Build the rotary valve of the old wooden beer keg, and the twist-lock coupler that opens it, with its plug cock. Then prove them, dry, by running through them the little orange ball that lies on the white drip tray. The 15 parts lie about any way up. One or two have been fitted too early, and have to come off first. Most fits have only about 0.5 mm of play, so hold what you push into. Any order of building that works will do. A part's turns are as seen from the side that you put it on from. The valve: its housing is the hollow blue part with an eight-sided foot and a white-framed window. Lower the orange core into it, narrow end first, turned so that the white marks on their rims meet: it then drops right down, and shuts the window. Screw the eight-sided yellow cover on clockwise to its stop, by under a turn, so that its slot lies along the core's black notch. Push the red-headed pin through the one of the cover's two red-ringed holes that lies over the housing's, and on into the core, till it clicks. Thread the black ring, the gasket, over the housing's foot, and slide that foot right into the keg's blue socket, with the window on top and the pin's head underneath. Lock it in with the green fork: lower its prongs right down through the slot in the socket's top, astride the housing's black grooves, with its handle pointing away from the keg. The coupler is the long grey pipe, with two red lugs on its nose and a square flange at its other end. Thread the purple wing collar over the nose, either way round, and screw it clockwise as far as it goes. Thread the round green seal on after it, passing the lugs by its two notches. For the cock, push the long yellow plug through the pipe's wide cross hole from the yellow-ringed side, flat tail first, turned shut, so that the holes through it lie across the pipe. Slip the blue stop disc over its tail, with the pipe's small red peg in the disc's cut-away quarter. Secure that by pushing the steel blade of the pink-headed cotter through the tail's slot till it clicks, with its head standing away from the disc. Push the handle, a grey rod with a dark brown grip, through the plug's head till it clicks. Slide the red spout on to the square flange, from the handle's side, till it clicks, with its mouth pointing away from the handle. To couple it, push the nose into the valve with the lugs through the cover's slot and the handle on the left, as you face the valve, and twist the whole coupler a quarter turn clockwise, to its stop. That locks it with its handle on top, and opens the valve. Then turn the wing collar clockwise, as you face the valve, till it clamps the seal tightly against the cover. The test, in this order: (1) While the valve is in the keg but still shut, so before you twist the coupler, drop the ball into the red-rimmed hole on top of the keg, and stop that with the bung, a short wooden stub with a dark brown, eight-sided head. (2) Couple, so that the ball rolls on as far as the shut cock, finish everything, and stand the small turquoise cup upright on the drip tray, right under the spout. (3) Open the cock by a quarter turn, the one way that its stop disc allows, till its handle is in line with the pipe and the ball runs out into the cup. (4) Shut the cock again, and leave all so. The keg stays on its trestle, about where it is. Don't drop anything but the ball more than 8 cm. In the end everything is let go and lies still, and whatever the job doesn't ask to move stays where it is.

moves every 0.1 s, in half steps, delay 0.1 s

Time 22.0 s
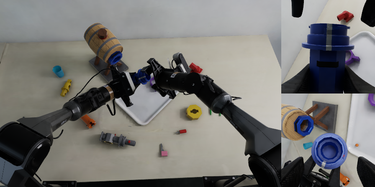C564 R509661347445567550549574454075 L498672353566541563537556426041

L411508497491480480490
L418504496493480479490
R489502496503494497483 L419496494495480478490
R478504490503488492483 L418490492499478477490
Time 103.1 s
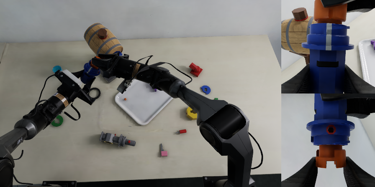C564 R464645357407506535467447422038 L455661351547529583576536445041

R497508499 L501496502
R497508499 L501496502
R497506499 L503496501
R497506499 L503494501
L503494501
hold
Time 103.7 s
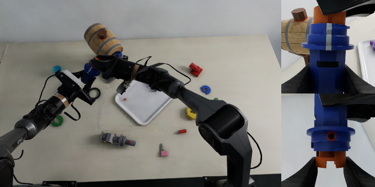C564 R463647356406508534467447422038 L456661351548528583576535445041

R509490505
R509492505
R506492504500500500515 L496500502
R505492502500500500515
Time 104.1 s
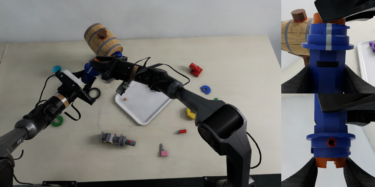C564 R462648356406508534467447422039 L456661351548528583576534445041

R505492502498500501511
R503488503
R503488501 L499504498
R501488502 L499504498
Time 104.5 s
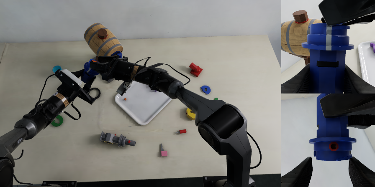C564 R463648356406509534467447422052 L456660352548527583576535445041

R501488502 L499504498
R513490494 L499504498
R523490488 L499504498
R532490484 L499504498
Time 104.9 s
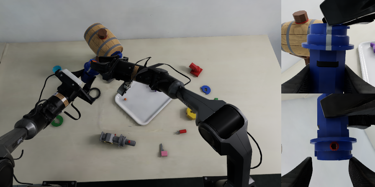C564 R464649356406510534466446423052 L456660352548527583576535445041

R533486486 L499504498
R528482488506500504500 L499506498
R521480489506498504500 L499506498
R517480488504498505500 L499506498
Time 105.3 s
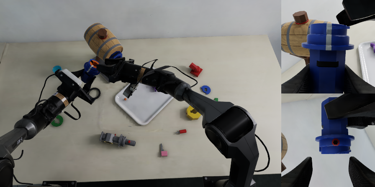C564 R469649354407511534465446423052 L456660352548527584576535445041

R518482490502498506500 L499506498
R517482488502498506500 L499506498
R518484490504498505500 L499504498
R511484491504498505500 L499504498
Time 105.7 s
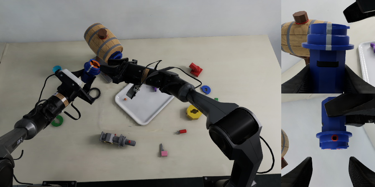C564 R472648353407511534465446423052 L456660352548527584576535445041

R506484493504498505500 L499504498
R502484495
R500484496
R500484496
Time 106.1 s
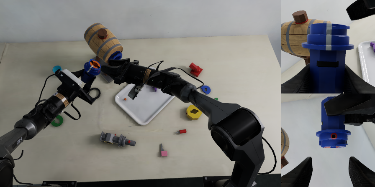C564 R473648352407510534466446423052 L456660352548527583576535445041

R501488497
R500492500
hold
hold
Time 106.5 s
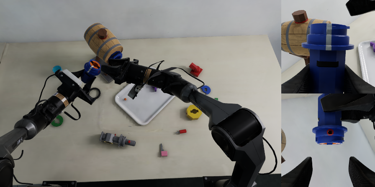C564 R473647352406509533467447422052 L456660351548528583576535445041

hold
hold
R520496500495508504530
R539492499489516509530
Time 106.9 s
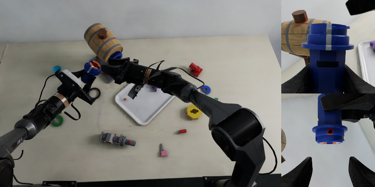C564 R473646352406508534467446422059 L456660351548528583576535445041

R563494504481526511517
R576498509474532511500
R583512514471536508500 L517494488502508506490
R582524519467536505500 L535490476506516508490
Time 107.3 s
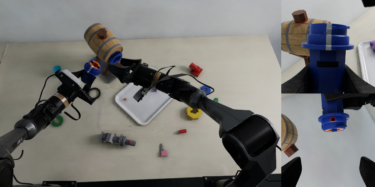C564 R483645352411506546461437433082 L456660351548528583575535445041

R578534519466536502500 L552484460510526513490
R575538518464534502500 L566480450513532516490
R553532512472524501500 L552484460512526512490
R552534510472524501500 L553482457514528513490
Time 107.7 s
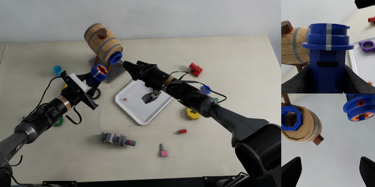C564 R496649354421513560452426453082 L463658345556528578565543438041

R556540509468526501500 L557482449517532514490
R544534507474522500500 L547484458514526512490
R548538505470524502500 L550484450514528512490
R556544504468526501500 L554484444516530513490
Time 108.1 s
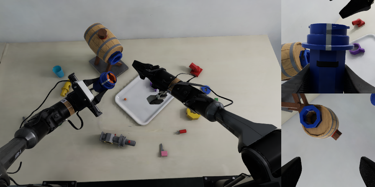C564 R504653355429521567447421469082 L471656338565528571552551432041

R545536503472522501500 L542488456514524512490
R548540501470524502500 L543488449516528511490
R554546499468526501500 L546488439516532513490
R543538499474520500500 L538490451513526510490
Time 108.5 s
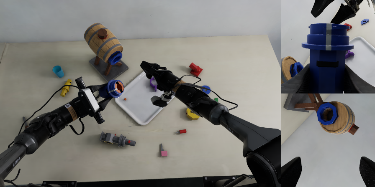C564 R511658355438530572445417488082 L478655330572528563539560430041

R547542497470522502500 L523492473509516505490
R551546493467526504500 L510496489504506500490
R561552489462532503500 L507496495
R566558487460534504500 L505496496
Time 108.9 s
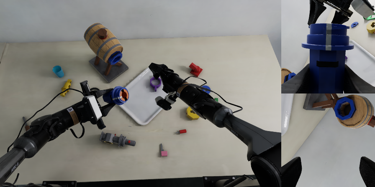C564 R518663355445539574446416504082 L481654326576528558531564429041

R565558483459534505500 L504494498
R564556481459534505500 L504494498
R562554478460536504500 L502496499
R561554474460536504500
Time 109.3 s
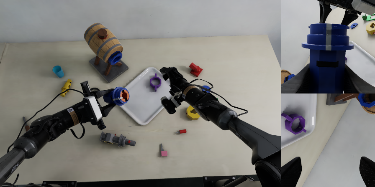C564 R530671352460555573452419534082 L481654325577527558530564429041

R559552470460536504500
R558552468462536503500
R555548465462538503500
R555546465463538501500
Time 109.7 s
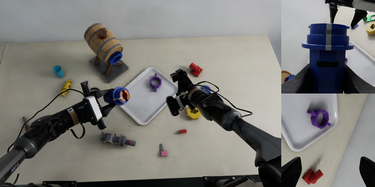C564 R539678348471568567465427559082 L481654325577527558530564429041

R556544463465538500500
R556542463465538500500
R553538462464538502500
R551536461464540502500
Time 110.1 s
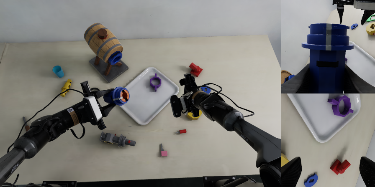C564 R547684342484579558479439577082 L481654325577527558530564429041

R546530460467540504500
R542526462467540504500
R540524461468540503500
R538524462468542501500
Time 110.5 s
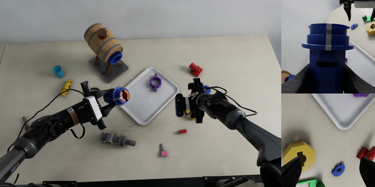C564 R554689336493588546498454589082 L481654325577527558530564429041

R536524463468542501500
R534524462466542502500
R532524462466542502500
R528524464465542500500
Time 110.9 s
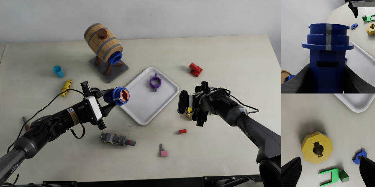C564 R559691331500595533519468593082 L481654325577527558530564429041

R523522468465542500500
R520520472468544501500
R515522478468544503500
R511524484468544503500
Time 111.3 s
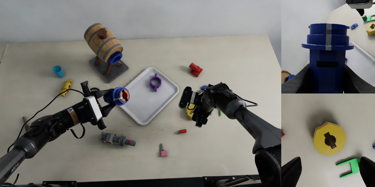C564 R562693327504598517541483590082 L481654325577527558530564429041

R504524498474534505500
R500522504480526504500
R497520508486518504500
R497518508488514503500
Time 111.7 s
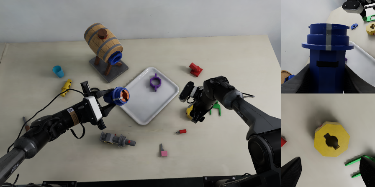C564 R562696328502600506557494582082 L481654325577527558530564429041

R498518505490512502500
R498516505490510502500
R498516505490510502500
R500514504490510502500
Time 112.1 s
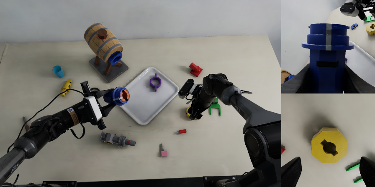C564 R561698330500600504562497579082 L481654325577527558530564429041

R502512499491506499500
R502510495491504499500
R503508492493502499500
R502506490492502497500
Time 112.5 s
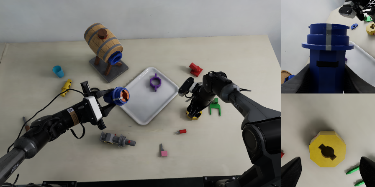C564 R561699332498600503564499577082 L481654325577527558530564429041

R502506490492502497500
R503506492492502497500
R501506493
R500504496
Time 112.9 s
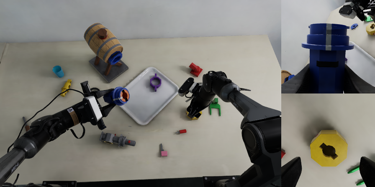C564 R561699331499600501565500576082 L481654325577527558530564429041

hold
hold
hold
hold
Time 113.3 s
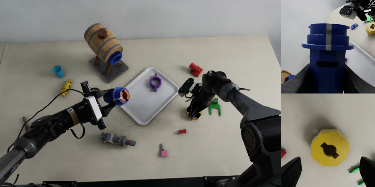C564 R561700330499600500566501575082 L481654325577527558530564429041

R501522502
R500538500
R498546501503498501500
R498540501
R498534501
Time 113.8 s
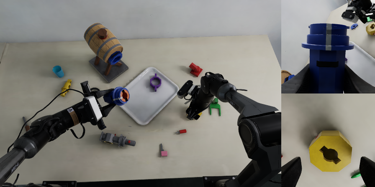C564 R561705330499600498566502576082 L481654325577527558530564429041

R496528502
R498526501
R498524501
R498522501
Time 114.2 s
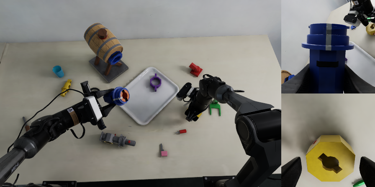C564 R561708330499600499565501576082 L481654325577527558530564429041

R498522501
R499522498
R499518498
R499512498
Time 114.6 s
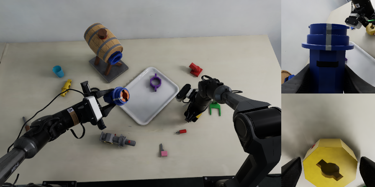C564 R561712330499600499565501576082 L481654325577527558530564429041

R500506500
R499504498502500499467
R499504498502500499467
R500504500502500499481
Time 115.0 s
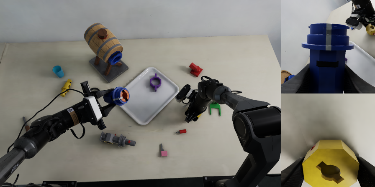C564 R561712330499600499565501576065 L481654325577527558530564429041

R500502500502500499488
R500502500502500499488
R500502500502500499488
hold
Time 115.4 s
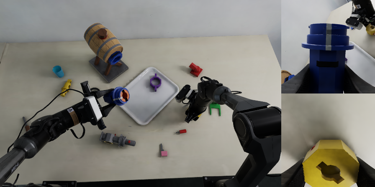C564 R561712330499600500565500576062 L481654325577527558530564429041

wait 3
R500484500 L507500495500504500490
R500464500 L511500491500508500490
R487440499506496504490 L514502487500510500490
R472418501510494509490 L513504486500512500490
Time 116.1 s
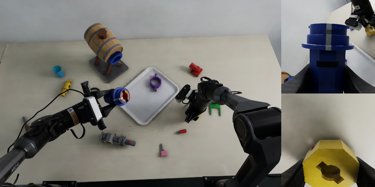C564 R560711330500600501565499576062 L482653324578526556529564429041

R466418502511492510490 L512504488500510500490
R455420497513490514490 L508506492498506501490
R448418496516488517490 L506508498
R441414495519486520490 L503510501
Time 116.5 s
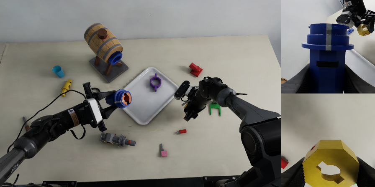C564 R555700331495599509562496579062 L484653323581525553527565429041

R456436493513488514490 L503510501
R457440490513488514490 L503508501
R452434486513486516490 L503508501
R445420484518484521490 L503508501
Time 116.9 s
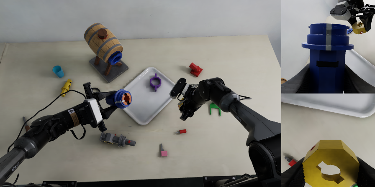C564 R548692330487598516557494582062 L484653323581525553527565428041

R458438490513488516490 L501504502
R458438488513488516490
R451434486514486518490
R443420485518482521490
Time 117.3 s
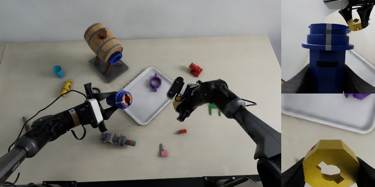C564 R541682329477594524552491585062 L484654322581527552526564427041

R437416486518480523490
R435414485518480523490
R434410487521480524490
R452430490514486518490
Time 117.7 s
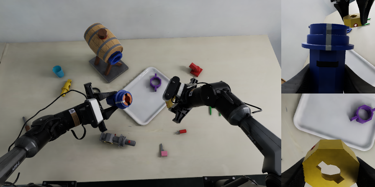C564 R532673326465589529545488589062 L484654323581527552526564428041

R450430491514484518490
R443426490515482520490
R435414485518480523490
R449428487514484518490
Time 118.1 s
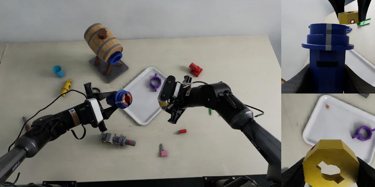C564 R524665325455584531538486591062 L484654323581527553526564428041

R448428485515484520490
R442424482515482520490
R438420479516480521490
R434414474517478523490
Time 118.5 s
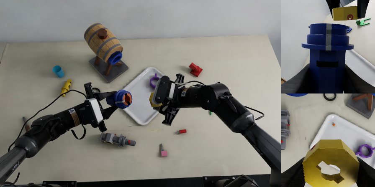C564 R516658322446578531531484594062 L484654323581527553526564428041

R433412472517476523490
R441418473516480521490
R446428475513482520490
R451438478512484519490
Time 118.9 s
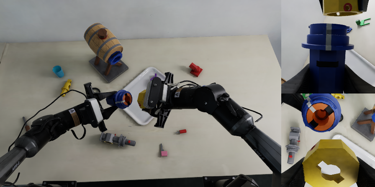C564 R506649318436571529522481596062 L484654323581527553526564428041

R455444482512486517490
R463452485510488513490
R469466494507492510490
R474478500506496508490
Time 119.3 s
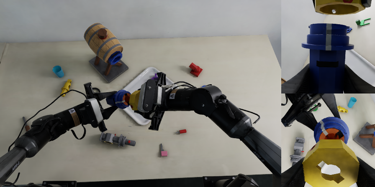C564 R500645315430566527517478596062 L484654323581527553526564428041

R478484505505498507490
R479488507503498507490
R480490504502498506490
R480490504
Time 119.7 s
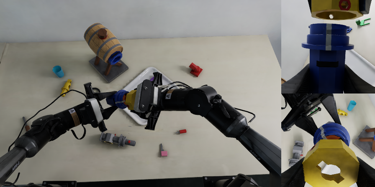C564 R497645315429565528517477596062 L484654323581527553526564428041

R482488503
R487486501
R491482499
R494478501
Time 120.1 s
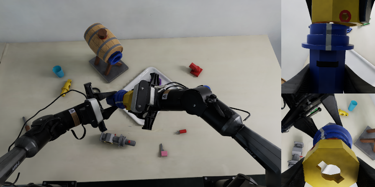C564 R495647316429565527516478596062 L484654323581527553526564428041

R494480501
R494480501
R494480501
R496482500
R497488499
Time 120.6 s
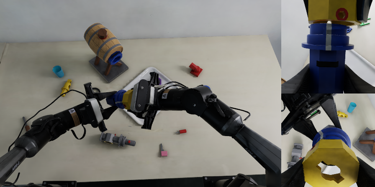C564 R495646316428564528517477596062 L484654323581527553526564428041

R499492498
R501496497
hold
hold
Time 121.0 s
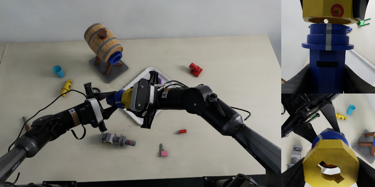C564 R494645316428563528517477596062 L484654323581527553526564428041

hold
hold
hold
hold
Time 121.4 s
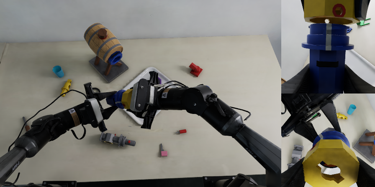C564 R494645316428563527516477596062 L484654323581527553526564428041

R500496504
R499494507501500502490
R498496505
R497498503
R497500503
R497502503
